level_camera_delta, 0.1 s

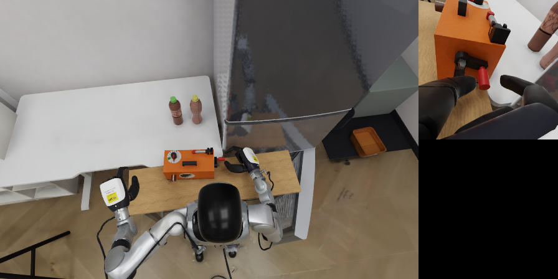R 78 1027 438, -91 34 22, 12 -29 95, 33, tips -19 97 189, -19 144 197, -18 101 111, -37 101 107, -57 105 101. L -338 900 313, 20 50 84, -50 -69 53, 38, tips 10 95 192, 12 148 197, 12 102 112, 31 108 109, 50 113 101. Camera 1120, -1 89 46, 100 1 0

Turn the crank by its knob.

R497498501501500501501m500500500r500500500 L500500500500500500505t500501500i500499500m500500500r500500500
